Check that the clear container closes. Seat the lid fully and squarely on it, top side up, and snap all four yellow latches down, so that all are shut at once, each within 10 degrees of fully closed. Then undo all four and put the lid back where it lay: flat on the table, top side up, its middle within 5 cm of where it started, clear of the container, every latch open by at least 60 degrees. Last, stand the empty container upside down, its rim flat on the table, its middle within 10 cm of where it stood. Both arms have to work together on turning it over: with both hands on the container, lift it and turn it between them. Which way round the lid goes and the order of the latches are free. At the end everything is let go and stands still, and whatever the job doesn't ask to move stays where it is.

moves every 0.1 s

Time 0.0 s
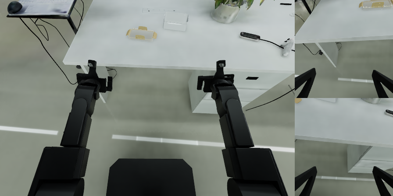C560 R580630355510551586599485497099e585609236 L445630354492551585599516500099e437609235

R499500500498496499500 L500500499498505501500
R497501499496493499500 L500500499497509502500
R496499500495489497494 L495497497496512503500
R495495502494486496494 L495495496495515504500
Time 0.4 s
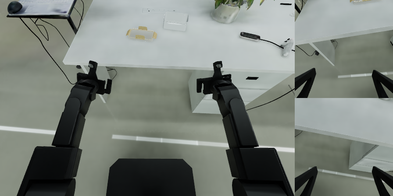C560 R577632353501558582598483511095e589608237 L446632352504557582597518483099e430607235

R490490505495485496492 L495492494496517505500
R486487507496485496500 L495490493496517505500
R480489505495485496493 L493490490495517505500
R477490505494485496500 L495490489495517504500
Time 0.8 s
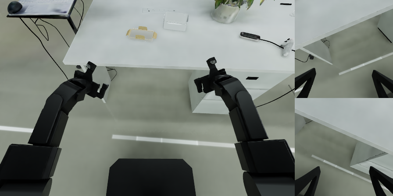C560 R570631353488566574592480534086e596605243 L445631347521565573588521457099e417600236

R474488506494485497493 L493489488496517505500
R473488506495485497500 L494489485495517504500
R473489506495485496493 L493489484495517505500
R471492504493485496500 L493489484496517505500
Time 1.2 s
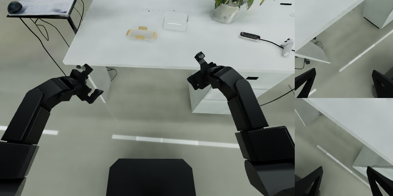C560 R558627354476574563581479555076e598601252 L443629339534572560572521434099e405592237

R471492505493485496493 L494489484495517504495
R471493506493486497500 L493490483495517505495
R470495505492486497493 L493491484495517505500
R468495505492485497500 L492492483494516504500
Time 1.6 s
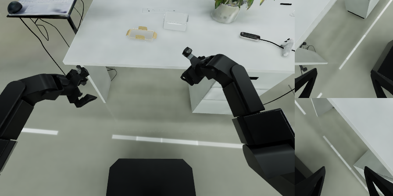C560 R548624355470582549565480573067e597597263 L442625331543579544550519416094e395583239

R469495505492485497493 L492494484494516504500
R467495505493486498500 L490496486494516505500
R475498503495491500500 L494497493496509502500
R478499502495491500500 L494496496497508502500
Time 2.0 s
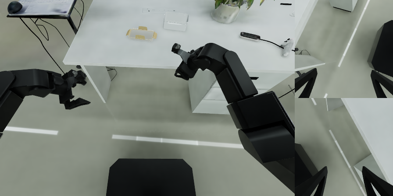C560 R540622356467587537551484585062e594592273 L440624325546584529530515406094e390576244

R479500500493490499500 L496498490495511502500
R480497504495492499500 L494496494496508503500
R479495504496491500492 L494496497497508503500
R482499500494491499492 L497498495496509502500
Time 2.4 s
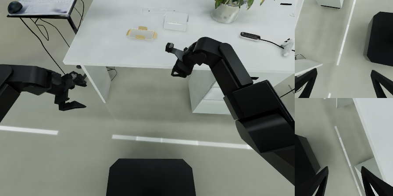C560 R535621356466590528540487591058e592589279 L439623321546587518517511402094e388572247

R485500501495493499495 L497497498497507501500
R484498502496493500500e497486517 L496497498497506501500e493483511
R486499500495492500500e498482520 L495499497496508502495e493480515
R491499502494490497500 L493498497496511504495
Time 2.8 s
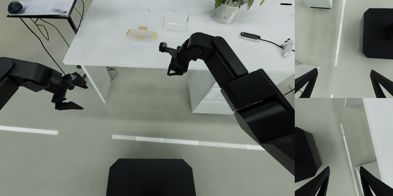C560 R529620356465592517527493596053e591583287 L438622318546589505501505400091e387566253

R493499502494491498500 L495498500497510504500
R495501503494492498493 L498500500496509503500
R492501500494491498493e496479520 L498501501496509503500e500484521
R491501500496495500500e497484514 L501501504498505501500e500487515
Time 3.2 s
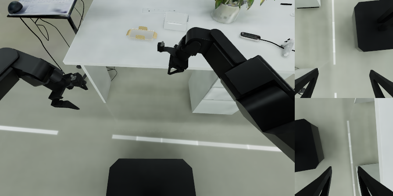C560 R528620356467594507515498599046e590577293 L438622317542590494486500401090e387563259

R497500502 L499499503
R499502500 L496500501
R498502499 L496501501
R499502499 L496501501
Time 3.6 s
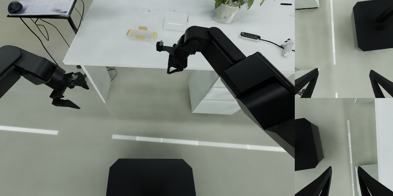C560 R528620356467594506514499599046e590575294 L438622318542591494485500401090e387562261

L497501501
L498501500
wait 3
B505499501
B510498500
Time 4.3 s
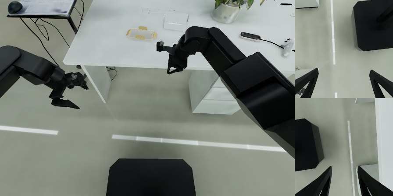C560 R528620357467594506515499599046e590575295 L438622318542591494486500401090e387562261

B515498500
B519497500
B520496500
B521496499
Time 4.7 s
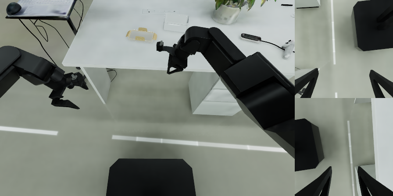C560 R526617355467594506516499599046e587572293 L435619317542591494485500401090e384559260

B520496499
B520496499
B520496500
B520496500
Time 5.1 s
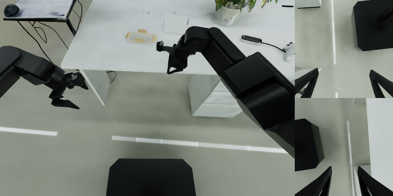C561 R526618351467594506516499599046e587573288 L435620313542591493485500401090e384559257

B521496499
B521496499
B521496499
B520496500
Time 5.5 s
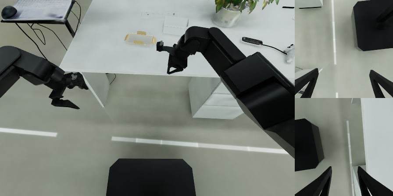C560 R523616356467594506516499599046e584571293 L432618318542591493485500401090e381558261

B520496500
B520496499
B520496499
B520496499
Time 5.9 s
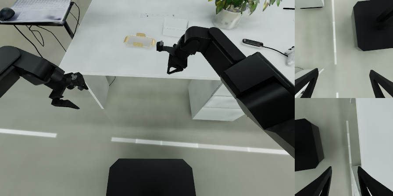C561 R526617353467594506515499599046e587572291 L435619315542591494485500401090e384558258

B520496499
B520496499
B520496500
B521496499
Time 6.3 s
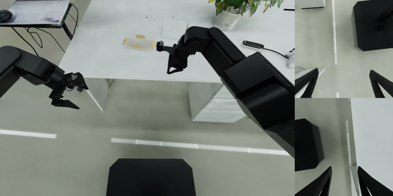C561 R525617354467594506514499599046e587572293 L435619315542591494486500401090e385558258

B521496499
B521495499
B521495499
B520495500
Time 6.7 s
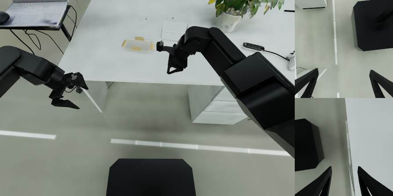C560 R528617359467594506516499599046e589572296 L437619321542591493485500401090e386558264

B520496499
B520496499
B520496499
B520496499
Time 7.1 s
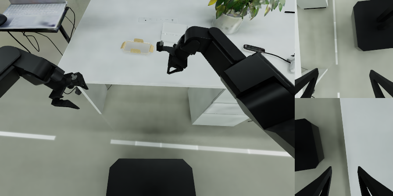C560 R526616354467594506516499599046e587571291 L436618316542591493485500401090e385558259

B520496500
B520496500
B520496499
B521496499
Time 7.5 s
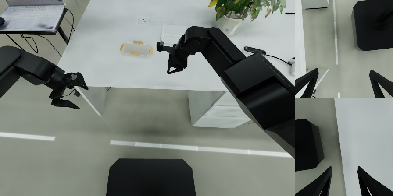C561 R527619355467594506516499599046e588574293 L436621318542591493485500401090e385561261

B521496499
B521496499
B520496500
B520496500
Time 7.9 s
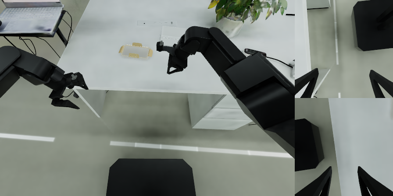C561 R526614350467594506516499599046e587569288 L436616313542591493485500401090e384555256

B520496499
B520496499
B520496499
B520496500
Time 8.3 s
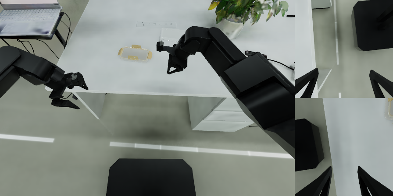C561 R526618351467594506517499599046e586573288 L435619314542591493484500401090e383559258

B520496499
B521496499
B521496500
B521496499
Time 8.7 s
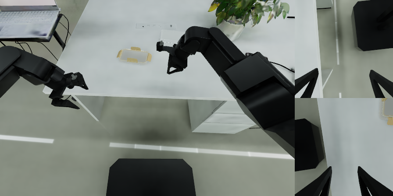C561 R525618352467594506516499599046e586573289 L434620314542591493485500401090e383559257

B520495499
B520495499
B520495499
B520496499
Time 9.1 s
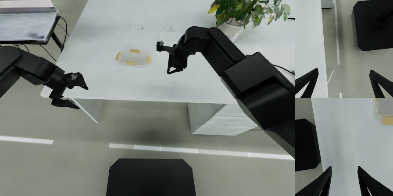C561 R523617354467594506516499599046e584572292 L432619316542591494485500401090e381559260

B520496500
B521496500
B520496499
B521496499
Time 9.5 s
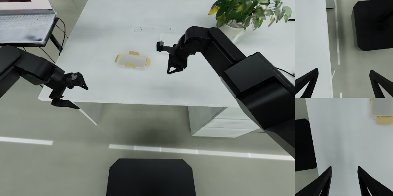C560 R525618354467594506515499599046e586573292 L434620316542591494485500401090e383559259

B521496499
B520496499
B520496499
B520496499
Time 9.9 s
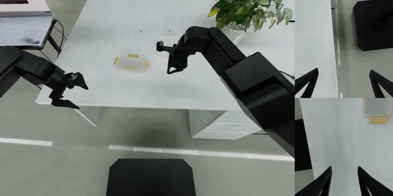C561 R523617352467594506516499599046e584572289 L432618314542591493485500401090e381558257

B520496500
B521496500
B521496499
B521496499
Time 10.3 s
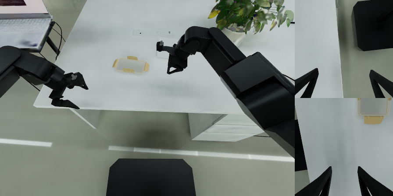C561 R526618354467594506516499599046e586573291 L435620317542591493484500401090e383559260

B520496499
B520496499
B520496499
B520496500
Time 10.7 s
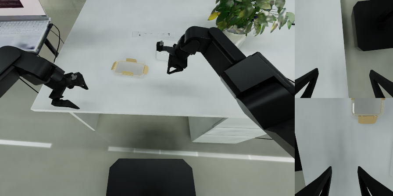C561 R525619351467594506517499599046e585574288 L433620314542591493484500401090e382560258

B520496500
B520496499
B520496499
B521496499
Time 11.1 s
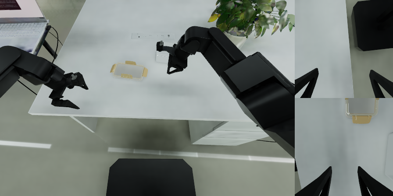C561 R530612352467594506517499599046e590567289 L438614315542591493484500401090e387553259

B521495499
B521495499
B521495500
B520496500
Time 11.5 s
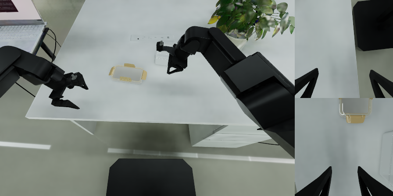C561 R526619355467594506515499599046e587574293 L435620317542591494485500401090e384560260

B520496499
B520496499
B520496499
B520496499
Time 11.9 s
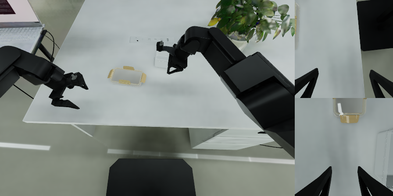C561 R528617359467594506516499599046e589572296 L437619321542591493485500401090e386558265

B520496499
B520496499
B520496500
B521496500
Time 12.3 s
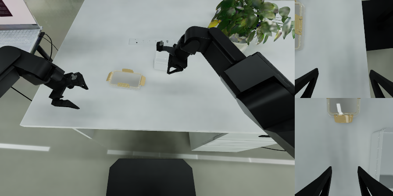C560 R523618355467594506516499599046e584574292 L432620317542591493485500401090e381560260

B521496499
B521496499
B521496499
B520496499
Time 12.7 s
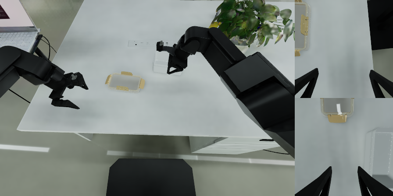C560 R525616356467594506516499599046e586571293 L435618318542591493485500401090e383558261

B520496500
B520496500
B520496499
B520496499
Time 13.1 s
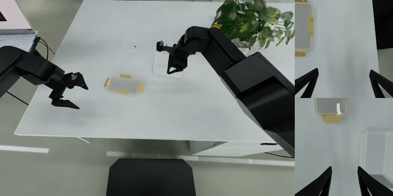C561 R525617359467594507517499599046e585572296 L433619323542591493484500401090e381559267

B520496499
B520496499
B520496500
B521496500
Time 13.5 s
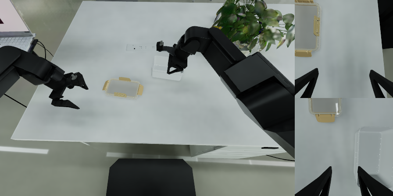C561 R526616353467594506515499599046e587571290 L435618314542591494485500401090e384557258

B521496499
B521496499
B520495499
B520495499
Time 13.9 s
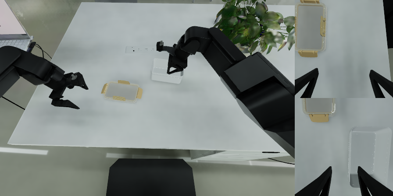C561 R525617352467594506516499599046e586572289 L435619314542591493485500401090e383558258

B520495499
B520496500
B520496500
B520496499
